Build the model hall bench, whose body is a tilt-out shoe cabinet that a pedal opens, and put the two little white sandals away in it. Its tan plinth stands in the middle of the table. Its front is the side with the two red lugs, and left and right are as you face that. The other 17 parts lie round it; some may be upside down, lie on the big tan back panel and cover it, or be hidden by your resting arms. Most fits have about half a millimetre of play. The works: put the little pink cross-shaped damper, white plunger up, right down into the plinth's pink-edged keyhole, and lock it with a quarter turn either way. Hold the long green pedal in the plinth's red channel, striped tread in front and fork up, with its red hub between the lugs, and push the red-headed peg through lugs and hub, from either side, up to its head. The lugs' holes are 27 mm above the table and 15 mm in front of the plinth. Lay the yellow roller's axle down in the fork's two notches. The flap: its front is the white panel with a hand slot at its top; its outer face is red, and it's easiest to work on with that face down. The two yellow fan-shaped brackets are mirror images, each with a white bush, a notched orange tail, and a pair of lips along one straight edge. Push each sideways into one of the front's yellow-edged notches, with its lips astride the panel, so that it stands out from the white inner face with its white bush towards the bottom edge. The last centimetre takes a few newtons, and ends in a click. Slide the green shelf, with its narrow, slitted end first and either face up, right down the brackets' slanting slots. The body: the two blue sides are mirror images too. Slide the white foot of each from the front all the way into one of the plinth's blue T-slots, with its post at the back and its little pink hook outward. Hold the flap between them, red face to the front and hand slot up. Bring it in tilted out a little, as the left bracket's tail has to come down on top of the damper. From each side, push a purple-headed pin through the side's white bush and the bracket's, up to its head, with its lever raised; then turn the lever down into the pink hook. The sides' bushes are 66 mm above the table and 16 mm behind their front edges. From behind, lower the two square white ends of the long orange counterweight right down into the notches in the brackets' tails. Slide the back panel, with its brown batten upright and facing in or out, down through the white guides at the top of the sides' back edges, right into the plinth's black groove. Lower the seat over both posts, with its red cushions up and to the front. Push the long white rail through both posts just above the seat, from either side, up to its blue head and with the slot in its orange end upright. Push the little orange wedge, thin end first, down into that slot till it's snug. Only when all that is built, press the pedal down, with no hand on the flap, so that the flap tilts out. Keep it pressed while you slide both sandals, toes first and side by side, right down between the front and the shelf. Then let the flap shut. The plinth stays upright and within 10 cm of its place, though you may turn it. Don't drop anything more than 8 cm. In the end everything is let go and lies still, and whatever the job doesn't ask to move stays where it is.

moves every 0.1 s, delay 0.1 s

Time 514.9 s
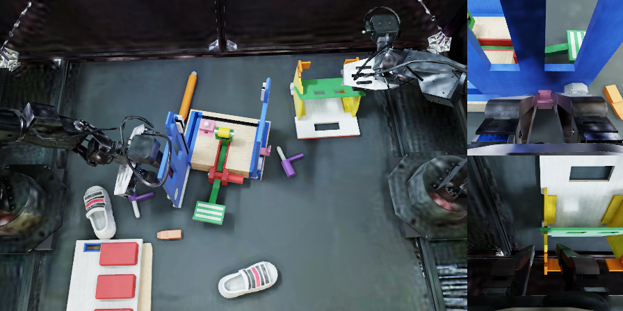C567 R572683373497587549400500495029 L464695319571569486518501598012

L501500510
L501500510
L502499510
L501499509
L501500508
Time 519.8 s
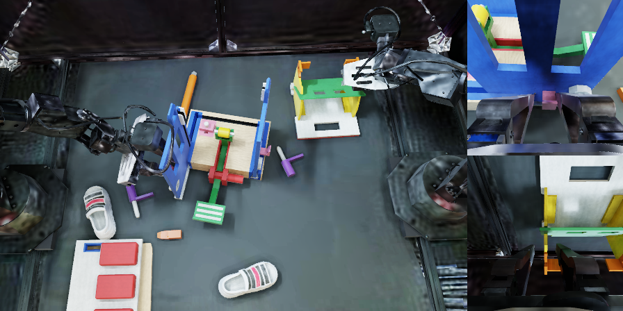C567 R572683373497587549400500495029 L465694325571569487517502599022

L502501513
L502501511500500500500
L501502508
L501501508
L502501505500501499500
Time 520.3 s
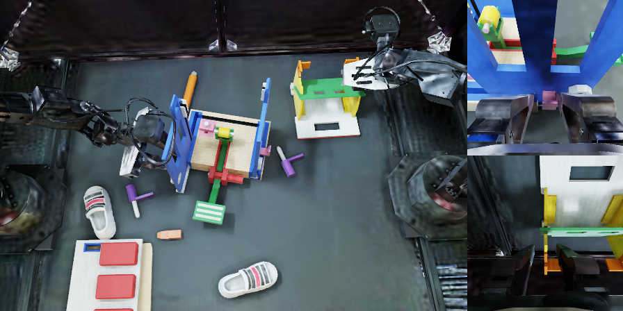C567 R572683373497587549400500495029 L466694329571569486517502598022

L502500502
hold
hold
hold
hold
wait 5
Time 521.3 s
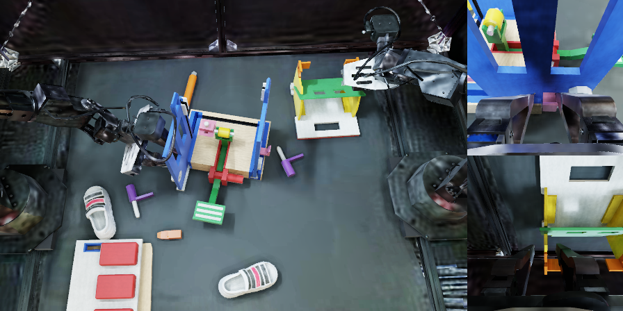C567 R572683373497587549400500495029 L466694330572568486518501598022

hold
L499502502
L498503505500500501500
L500501510
L501501515
L502501519
L502500520
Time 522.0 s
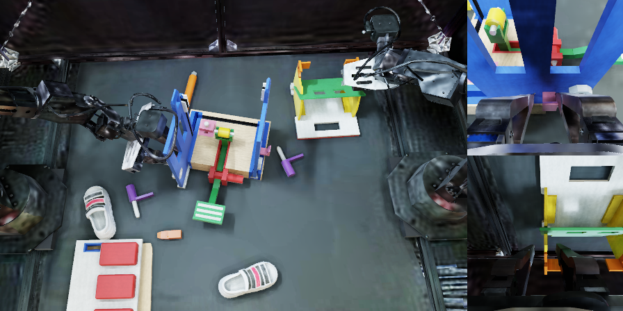C567 R572683373497587549400500495029 L467694332571568485520501598022

L502500519
L502501520
L502500520
L501501519
L500500515
